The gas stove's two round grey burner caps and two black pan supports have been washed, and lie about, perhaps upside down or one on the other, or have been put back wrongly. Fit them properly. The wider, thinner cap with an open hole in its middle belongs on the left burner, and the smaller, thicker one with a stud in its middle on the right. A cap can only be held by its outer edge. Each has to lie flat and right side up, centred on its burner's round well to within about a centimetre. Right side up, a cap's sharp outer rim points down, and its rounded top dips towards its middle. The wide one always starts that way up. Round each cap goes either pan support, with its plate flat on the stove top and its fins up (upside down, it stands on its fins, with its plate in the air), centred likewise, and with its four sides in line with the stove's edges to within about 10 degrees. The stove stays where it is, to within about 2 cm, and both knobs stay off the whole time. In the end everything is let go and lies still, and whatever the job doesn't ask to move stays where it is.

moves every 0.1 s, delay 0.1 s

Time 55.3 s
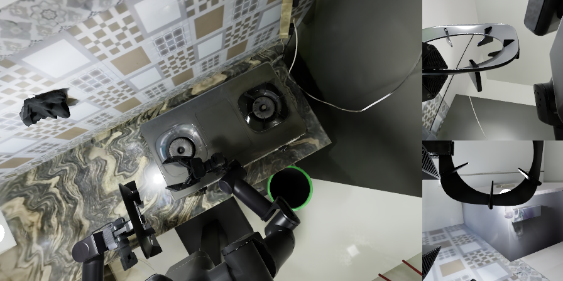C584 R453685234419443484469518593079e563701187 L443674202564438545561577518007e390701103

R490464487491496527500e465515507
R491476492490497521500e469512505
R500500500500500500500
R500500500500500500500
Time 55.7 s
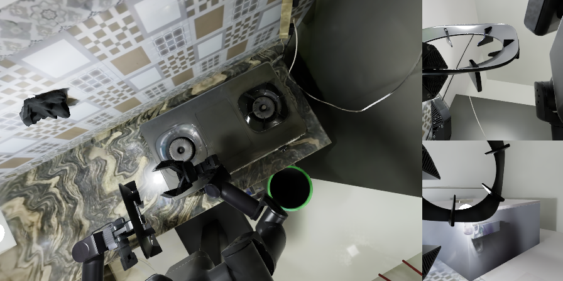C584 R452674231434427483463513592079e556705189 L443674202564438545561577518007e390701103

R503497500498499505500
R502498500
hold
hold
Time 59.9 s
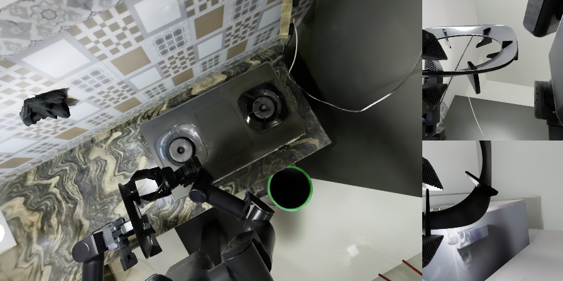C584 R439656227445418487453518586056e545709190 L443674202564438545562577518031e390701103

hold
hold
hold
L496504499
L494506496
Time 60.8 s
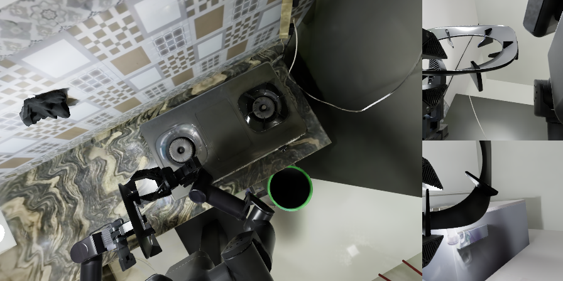C584 R439656227445418486453518586056e545709190 L441676200565438545561577517032e390700102

L495506496
L495505497
L495504497e492494498
L496504497e491494498
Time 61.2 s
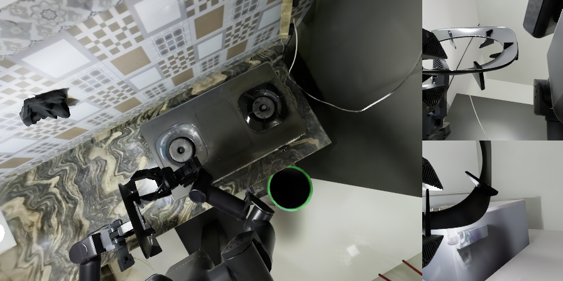C584 R439656227445418486453518586056e545709190 L439678199564438545562577517032e389699101

L498504497
L498503498
L497503498
L497503497
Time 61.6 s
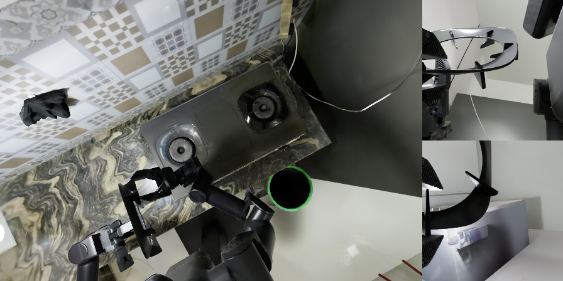C584 R439656227445418486453518586056e545709190 L438679198564439545561577517032e387698101

L496503497
L497503497e493495499
L497504498e492494499
L498504497
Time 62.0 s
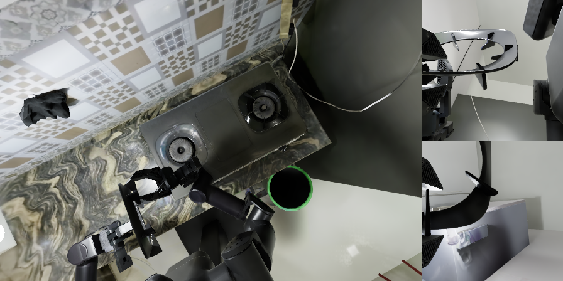C584 R439656227445418486453518586056e545709190 L436680197564438546562577517032e386697100

L497503498
L497503498
L498502499
hold
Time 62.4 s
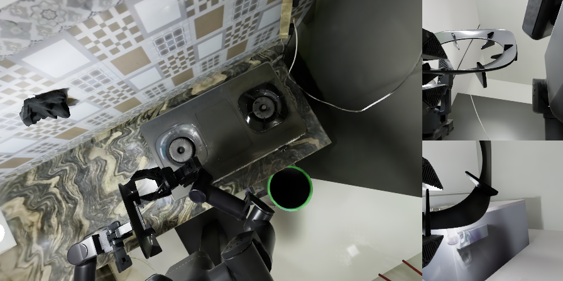C584 R439656227445418486453518586056e545709190 L435682196565439545561577517032e385696100

hold
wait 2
R501498504502500498490
R501495509503499495490
R503492518507499490490
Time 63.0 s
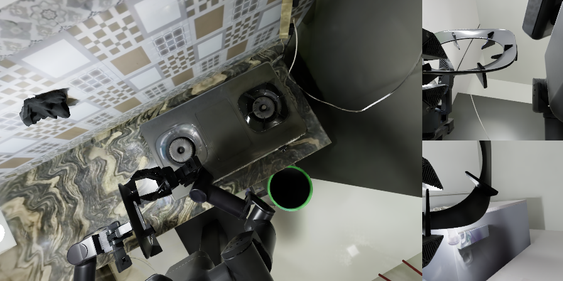C584 R439656228443419485453518586056e546707192 L435682196565439545561577517032e385696100

R505490524510499486490
R506502525511500484490
R505514521512499484490
R504524519511499483490
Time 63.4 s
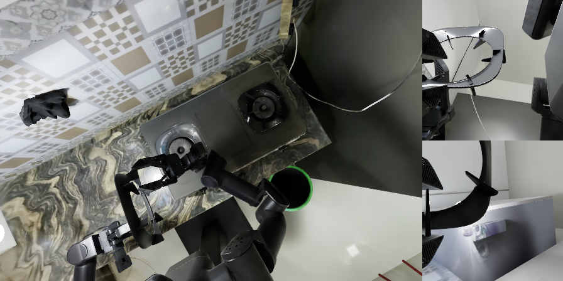C584 R441656236429434475454516587056e556700204 L435682196565439545561577517032e385696100

R504527521511499483490
R504530520511499483490
R504529521511499484490
R504528520510499484490
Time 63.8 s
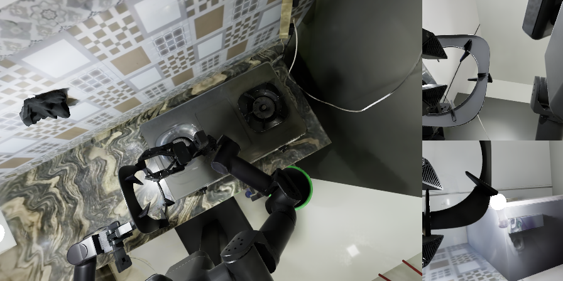C584 R442668243417458465456514589056e563692213 L435682196565439545561577517032e385696100

R504528521510499484490
R505528521511499484490
R504528521511499483490
R504528521510499483490e500488514
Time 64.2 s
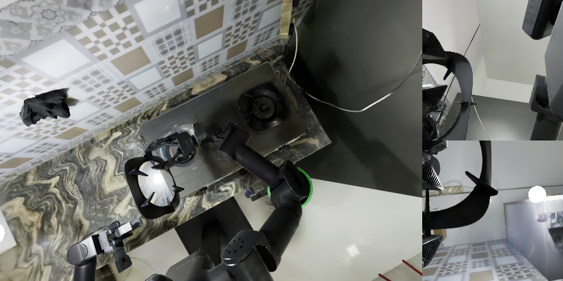C584 R444681250410484458456511589056e566684221 L435682196565439545561577517032e385696100

R505527521510499484490e497490513
R505525522510499485490
R505526521511499484490
R504526521510499484490
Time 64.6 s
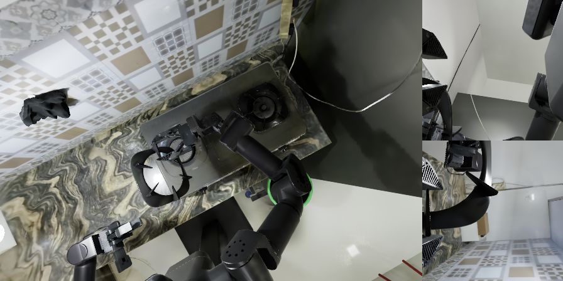C584 R446694257411513456457508590056e565680226 L435682196565439545561577517032e385696100

R504526521510499485490
R504526521510499484490
R505526520510499484490
R504525521510499485490
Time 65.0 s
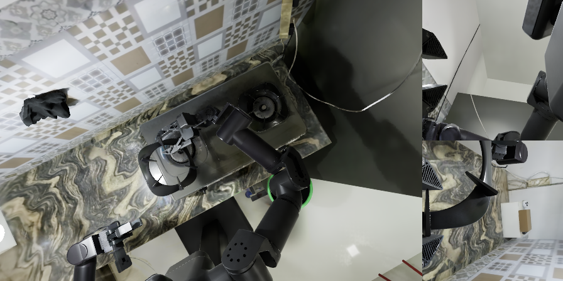C584 R448707265418540458456505590056e562676232 L435682196565439545561577517032e385696100

R504526521510499484490
R504525520510498484490
R503522518509498486490
R501513513506500491490
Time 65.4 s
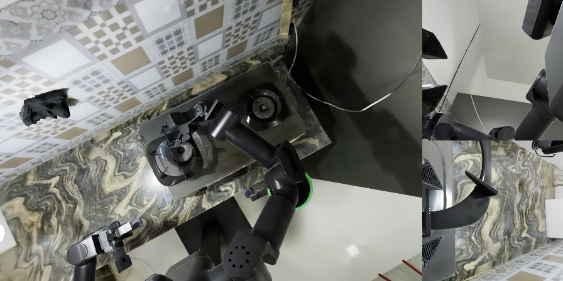C584 R450719272432563464455502589056e557673237 L435682196565439545561577517032e385696100

R501510510505500493490
R502512511505499492490
R502512510504499493490
R501509509503500494490
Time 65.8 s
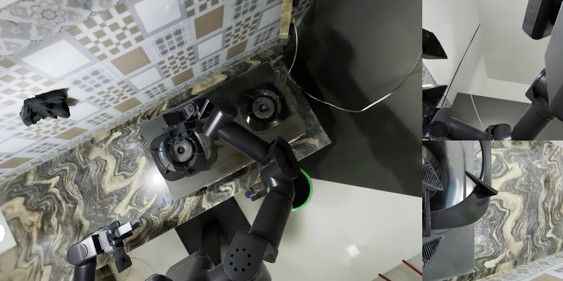C584 R451725276440573468454501589056e553672239 L435682196565439545561577517032e385696100

R502507507503501495490
R501505506503500496490
R502504506502500497490
R501503506501500497490
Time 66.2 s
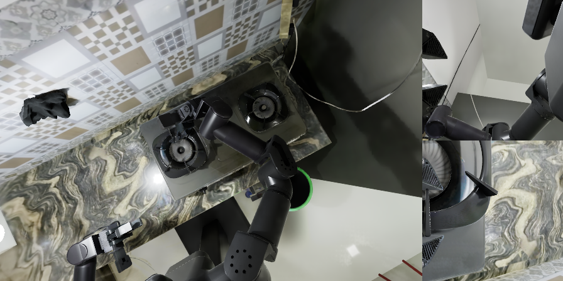C584 R451728278445578471453500588056e551672241 L435682196565439545561577517032e385696100

R502504506502501497490
R501504506502501497490
R502503505
R501501504
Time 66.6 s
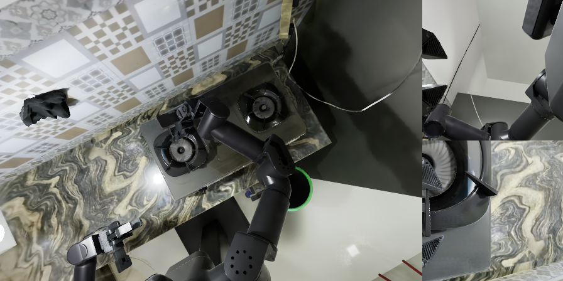C584 R452730279448581473453500589056e550671241 L435682196565439545561577517032e385696100

R501500503
R501499502
R501499502
R501499502
R501499502
R501499502
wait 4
R499508501
R499515501
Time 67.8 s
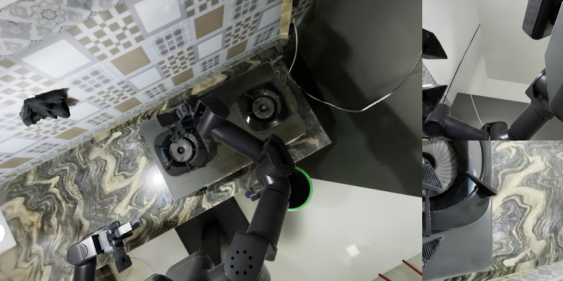C584 R452730280449581473454500589056e550671241 L435682196565439545561577517032e385696100

R498517498
R499514496
R499511497
R499510497
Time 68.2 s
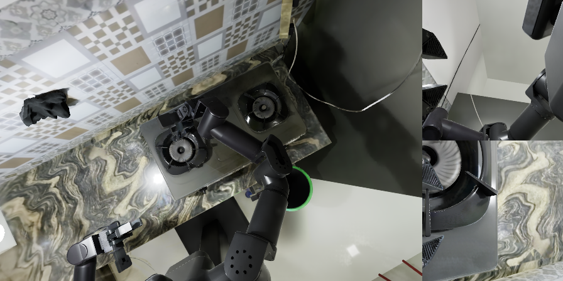C584 R452735281448581473454500589056e548673241 L435682196565439545561577517032e385696100

R499510497
R499509497
R499509498
R499507497
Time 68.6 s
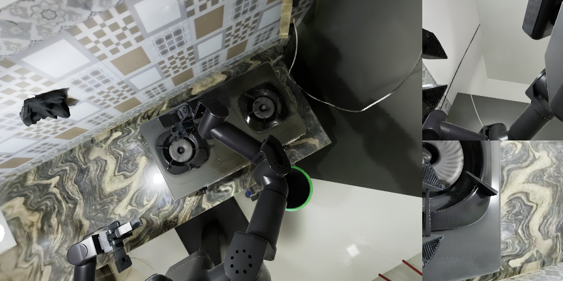C584 R452738281448581473454500589056e548674241 L435682196565439545561577517032e385696100

R499506497
R499506497
R499505498
R499503497
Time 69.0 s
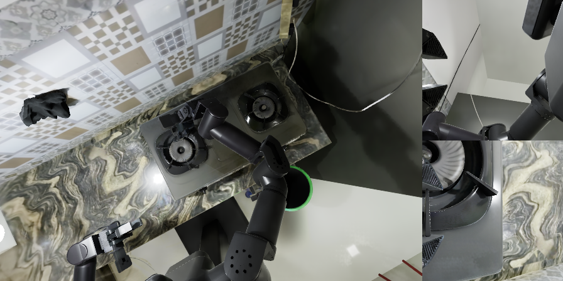C584 R451740281448581473454500589056e547674240 L435682196565439545561577517032e385696100

R499502497
R499502497
R500502498
R499502498
hold
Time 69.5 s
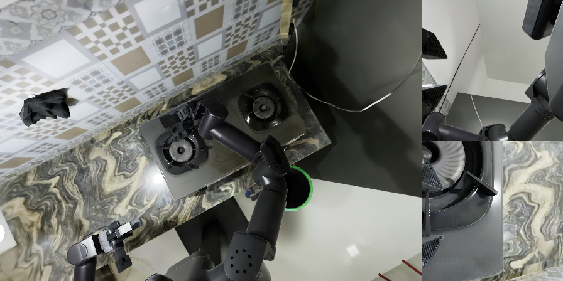C584 R451740280449581473454500589056e547675240 L435682196565439545561577517032e385696100

hold
hold
hold
R501500500501500500525
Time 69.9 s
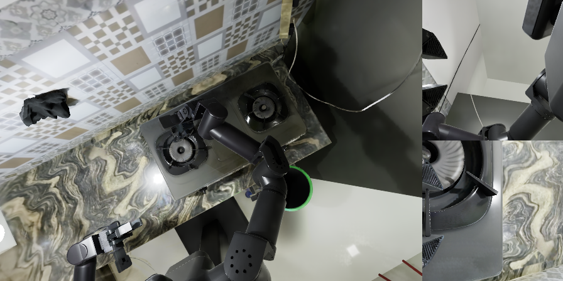C584 R451740280448581473454500589056e547675240 L435682196565439545561577517032e385696100

R500500500501500500525
R501500500500500500522
R501501501500500500509
hold
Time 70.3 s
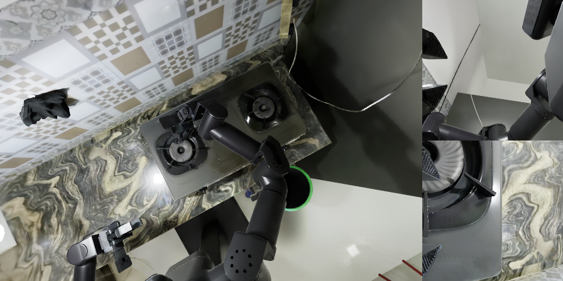C584 R451740280448581473454500589078e547675240 L435682196565439545561577517032e385696100

hold
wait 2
R503495502
R506490503
R513478507
